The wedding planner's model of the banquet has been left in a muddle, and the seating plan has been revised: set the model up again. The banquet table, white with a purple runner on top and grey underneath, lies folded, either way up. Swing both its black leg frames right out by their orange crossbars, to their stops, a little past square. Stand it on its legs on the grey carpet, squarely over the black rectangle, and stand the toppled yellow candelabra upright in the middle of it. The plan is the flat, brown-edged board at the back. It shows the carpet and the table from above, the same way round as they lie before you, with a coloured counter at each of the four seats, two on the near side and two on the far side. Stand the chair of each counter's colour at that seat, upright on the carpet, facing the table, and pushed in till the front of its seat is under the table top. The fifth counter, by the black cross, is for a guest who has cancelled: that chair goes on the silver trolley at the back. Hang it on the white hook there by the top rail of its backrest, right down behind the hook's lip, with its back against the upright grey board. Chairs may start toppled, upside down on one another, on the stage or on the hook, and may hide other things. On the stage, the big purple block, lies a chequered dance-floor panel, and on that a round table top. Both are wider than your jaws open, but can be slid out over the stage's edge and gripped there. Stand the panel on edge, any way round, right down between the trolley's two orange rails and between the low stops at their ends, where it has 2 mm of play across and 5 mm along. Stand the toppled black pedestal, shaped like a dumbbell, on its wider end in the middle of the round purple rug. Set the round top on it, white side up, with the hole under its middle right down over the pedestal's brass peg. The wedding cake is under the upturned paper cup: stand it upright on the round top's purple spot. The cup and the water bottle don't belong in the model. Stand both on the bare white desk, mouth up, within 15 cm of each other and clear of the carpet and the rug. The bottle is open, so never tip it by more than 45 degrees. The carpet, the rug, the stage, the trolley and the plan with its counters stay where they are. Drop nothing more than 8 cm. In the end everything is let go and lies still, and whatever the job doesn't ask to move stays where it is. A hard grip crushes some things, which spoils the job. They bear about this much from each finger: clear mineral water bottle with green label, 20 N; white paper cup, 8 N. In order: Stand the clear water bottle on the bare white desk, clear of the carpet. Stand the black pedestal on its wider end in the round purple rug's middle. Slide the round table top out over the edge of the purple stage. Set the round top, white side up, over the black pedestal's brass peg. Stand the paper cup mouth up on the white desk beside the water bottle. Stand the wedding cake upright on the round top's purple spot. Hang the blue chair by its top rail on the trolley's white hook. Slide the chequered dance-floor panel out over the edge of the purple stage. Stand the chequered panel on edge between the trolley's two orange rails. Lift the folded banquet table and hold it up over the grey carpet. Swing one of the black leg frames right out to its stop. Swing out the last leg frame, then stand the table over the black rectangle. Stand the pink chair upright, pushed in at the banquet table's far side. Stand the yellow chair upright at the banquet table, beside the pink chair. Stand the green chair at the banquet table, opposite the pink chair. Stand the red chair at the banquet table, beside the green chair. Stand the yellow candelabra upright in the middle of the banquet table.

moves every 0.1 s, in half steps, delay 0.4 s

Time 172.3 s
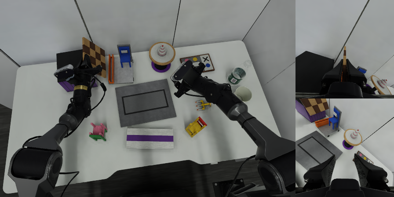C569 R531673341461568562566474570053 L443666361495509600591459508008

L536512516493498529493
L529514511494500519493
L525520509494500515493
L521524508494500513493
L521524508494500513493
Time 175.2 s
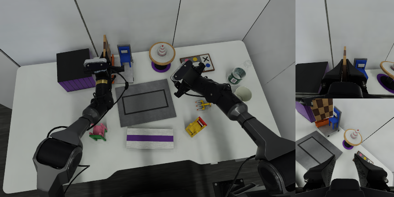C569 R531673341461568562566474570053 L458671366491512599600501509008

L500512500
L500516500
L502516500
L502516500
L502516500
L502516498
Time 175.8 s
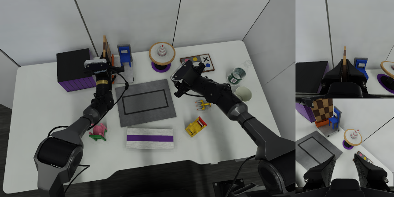C569 R531673341461568562566474570053 L458672367491512599600500509008

L502510498
L502508498
L502506498
L502504498
L502504498
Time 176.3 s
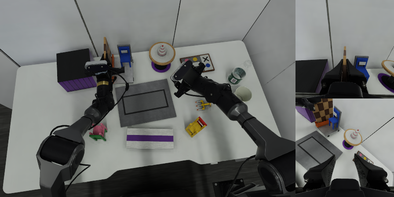C569 R531673341461568562566474570053 L458675367491512599600499510008

L502504498
L502504498
L500504498
L500504498
L500504498
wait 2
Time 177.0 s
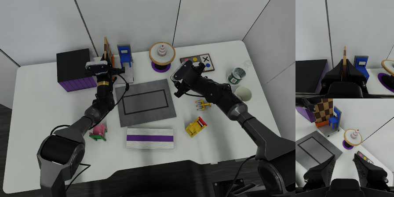C569 R531673341461568562566474570053 L458675367491511599600500509008

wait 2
L498508500
L498518502
L498524502
L498528500
L498518500
L496508500
hold
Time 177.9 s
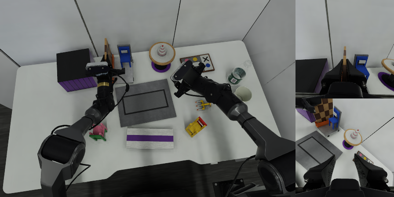C569 R531673341461568562566474570053 L458677367491512599600500509008

L498496502
L501498494
L501498488
L502498482
L502498480
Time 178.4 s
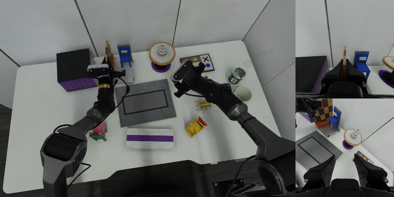C569 R531673341461568562566474570053 L458680366491512599600500509008

L502498486
L501498492
L500498496
L500498496
L500500502494502499493
L497502508490502499493
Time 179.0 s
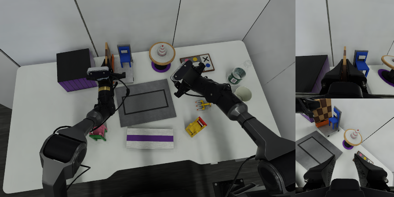C569 R531673341461568562566474570053 L458680364491511599600501509008

L497504510490500499493
L498506514488500501493
L498506516486500500493
L498504514488500499493
L499502510492500499493
L497502506
L498502504
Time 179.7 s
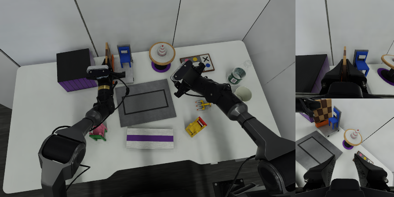C569 R531673341461568562566474570053 L458681365492515598600501508008

L498500504
L500500504
hold
hold
hold
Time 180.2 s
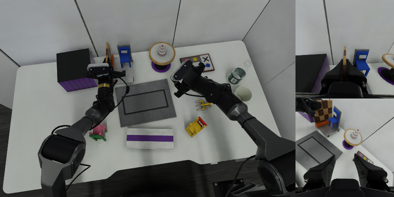C569 R531673341461568562566474570053 L458681366492518598600501508008

hold
hold
L500500500500500500523
L498500500500500500523
L500500500500500500517
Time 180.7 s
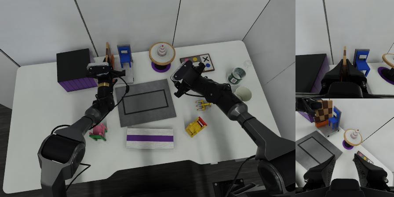C569 R531673341461568562566474570053 L458681366492520598600501508008

hold
hold
hold
hold
R514516500509504491500 L503496476
R528530501518508482500 L507494454
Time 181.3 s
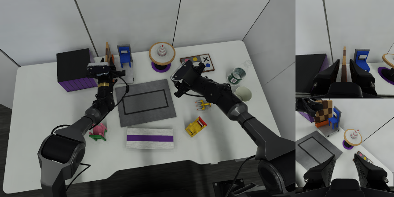C569 R531673341461568562566474570053 L458681366492520598600501508029

R520526486526502483500 L505496458
R501512472531494489500 L507500475
R475498453528480501500 L502480478502502496500
R460494443523474509500 L499458472500506496500
R465494456513476509500 L498462478500504496500
R466496462507478509500 L500472482500506498500
R463504452501476508540 L499476470490510499500
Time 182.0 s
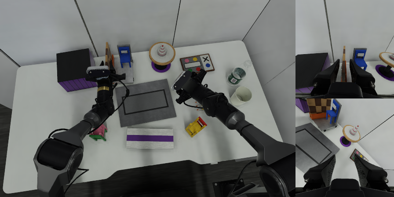C569 R534678338468563571563459565053 L459680361492520598600502508029

R457510437499472510540 L497470455482516500500
R454516428495470511533 L493462451478518500500
R452522424491470511514 L490482447474518501500
R454526425487470509500 L488510440470516503500
R458528427485472508500 L489530438467514504500
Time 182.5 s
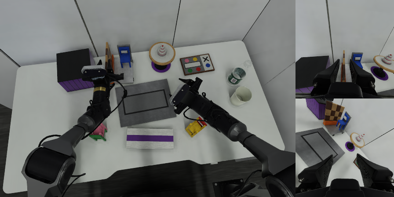C569 R529678330456556571556455570067 L459671357495519598600499505029

R462534427481472506500 L487540432465514506500
R462538425479470504500 L484544428465512508500
R467538430479474504500 L483542432467510508500
R469548430476474501500 L482542426467510508500
R471554432474476499500 L479542419465510508500
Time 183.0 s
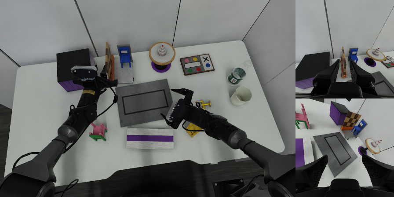C569 R519683314438557555541463584099 L457666345507537593600498493029

R475554435472478497500 L477542417465508508500
R479554437472478495500 L475540415467506508500
R480554441472480495500 L475536415467504508500
R484552446474482495500 L475534419471502509500
R487540456480486496500 L475528433475502507500
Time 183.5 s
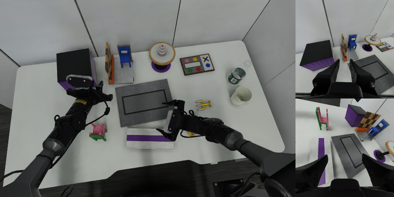C569 R513689301429561535525476594099 L453671330512556582599500486029

R486536464482488496500 L484524458483502504500
R487534470484490496500 L490518479490502503500
R487532474486492496500 L497516490
R486526480488494499500 L497514492
R487520487490494499500 L497512494
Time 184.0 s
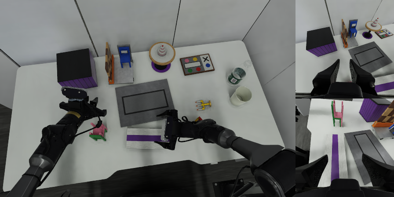C569 R510698290428568516513490599099 L449674314511570571598502482029

R489516489492494499500 L497512494
R491516489494496499500 L499510494
R491516489494496499500 L498508496
R489516489492496499500 L500504498
R491512493494498499500
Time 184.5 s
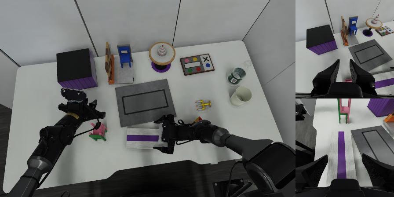C569 R508703285429570507508498600099 L448675313511572569598502482029

R494508495
R496504500
R496504500
R496504500
R496504500
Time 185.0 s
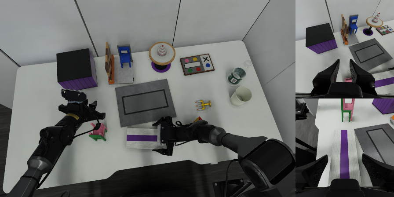C569 R507706283430571503505501600099 L448676312511572568598502482029

hold
hold
hold
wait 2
R486512500
R474524501
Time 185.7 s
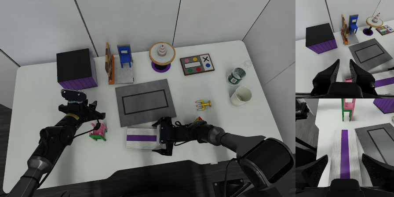C569 R507706283430571502505502600099 L448676312511572568598502482029

R470528503500498500500
R473526505
R485516504
R494510503
R502504504
R504504504
R504504504
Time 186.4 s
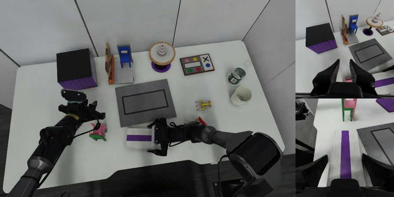C569 R501710283429570500504504600099 L448676312511572568598502482029

R504504504
R504502504502500498469
R502502502500500500469
R502500502500500500482
R500500500500500500485
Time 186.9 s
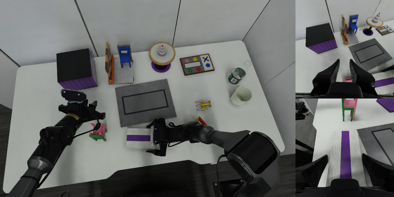C569 R501711283429570500504503600099 L448676312511572568598502482029

R500500500500500500485
R500500500500500500485
R500486500
R500472500
R500452500
R498434500
R496444502
R496464502
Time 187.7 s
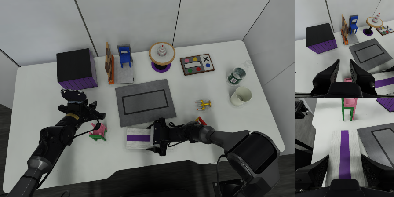C569 R501711283430571501504503600084 L448676312511572568598502482029

R498480502
R496484502
R496484502
R496486502
R496490500
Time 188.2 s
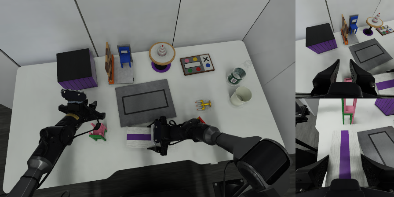C569 R502705283430572500504503600084 L448676312511572568598502482029

R498494500
hold
hold
hold
hold
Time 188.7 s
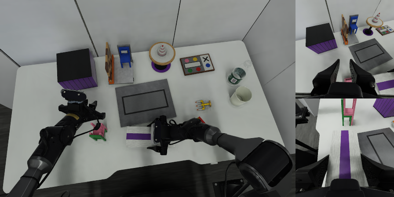C569 R501703283430571501504502600084 L448676312511572568598502482029

hold
R488480519504508502490
R474460537510514505490
R478462538510514505490
R472468549511522507490
R469472559511528507490
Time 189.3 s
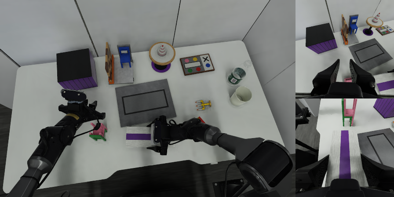C569 R501703283429571501504503600084 L448676312511572568598502482029

R469474563511530507490
R474474572511534507490
R479478580511538505490
R489488565508532503490
R497490568504536500490
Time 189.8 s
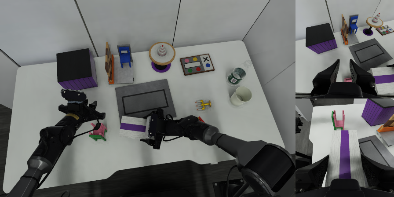C569 R495695292426566514516497599084 L448676312511572568598502482029

R502490573502540500490
R511492580498546500490
R519494581496548500490
R530500574490550499490
R537506568486548496490
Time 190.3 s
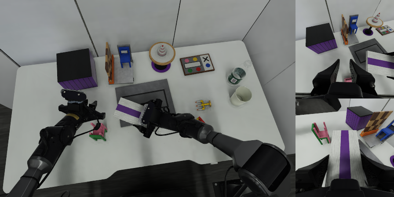C569 R491689304428561533536492593084 L448676312511572568598502482029

R540512559480546498490
R543516551478544498490
R542520541474542499490
R544522537470542501490
R539524528465540504490
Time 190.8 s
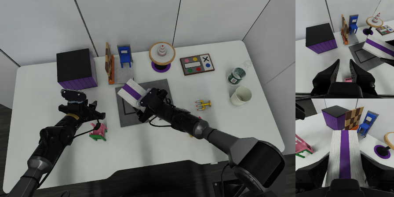C569 R493687320441561553564496576084 L448676312511572568598502482029

R536524520463534504490
R527522511461530508490
R521520506461526510490
R510516501460522514490
R504512498460518518490
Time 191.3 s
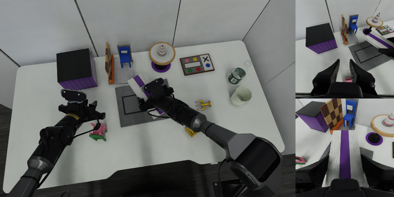C569 R500689328457571556585510552084 L448676312511572568598502482029

R494504497459514522490
R490498497459512526490
R482488498463508528490 L493486527512496503500
R480480500466504531490 L486472553522494504500
R484486500476502521490 L488470555522494504500
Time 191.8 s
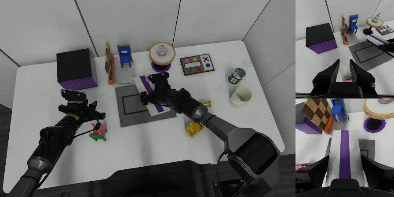C569 R502690329458580543590530531084 L448676312511572568598502482029

R484480502479500522490 L493458566526496503500
R481476504479498524490 L494452572530496501500
R483476504481498526490 L496452570532498502500
R481462510480498532490 L504442577538500500500
R478448516482496538490 L511432584542504499500
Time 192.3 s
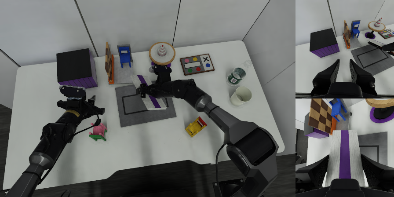C569 R499685330445579529584552516084 L446674318508567574599506485029

R477432522485496545490 L523424587547508495500
R481422524487494547490 L531422584547512493500
R487414529491492547490 L542426573543518491500
R493410529495492550490 L551430564541522490500
R499410528499492548490 L555438548536526488500
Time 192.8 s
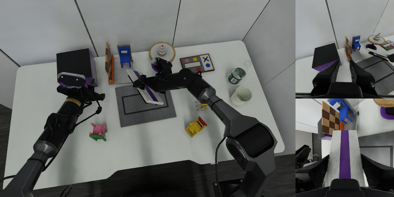C569 R494677333430568521571570508084 L447665333508550586598509485029

R505412529501492546490 L558446539532528487500
R506428521502492536490 L548460525523524488500
R512430519504492535490 L548466519519524490500
R518426520508492535490 L551470516517526490500
R518430520508492533490 L547474511515526490500
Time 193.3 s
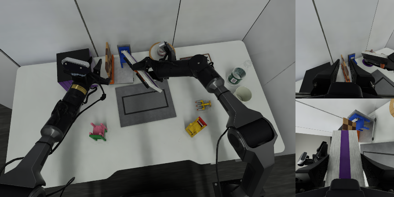C569 R493661340413546519548588506084 L455653347520526594597509477029

R513452511506494523490 L556476506515532490500
R506474501503494512490 L562480501513536489500
R501492492501494506490 L571484494511542489500
R499496492501494506490 L572490488507544489500
R499496492501494506490 L566498481503544488500
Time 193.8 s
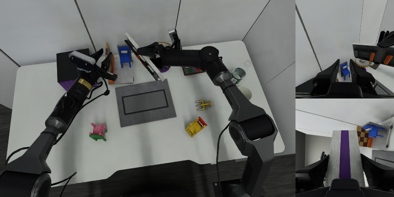C569 R496645348405523520525596510084 L467647352540512591591507459029

R501498492500494504490 L559502478501540490500
R501500494500494504490 L544504481501532494500
R502502496 L536504486500524496500
L529502489498518496500
L525502493498514496500
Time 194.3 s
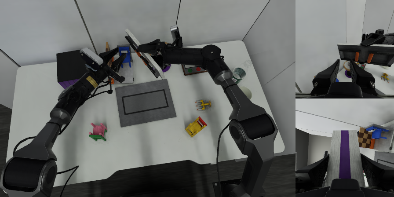C569 R496643348404519519522597511084 L481646350564504577577503436029

L523500494498514496500
L523500494500512496500
L523500492500512496500
L523500492500512496500
L523498492498512498500
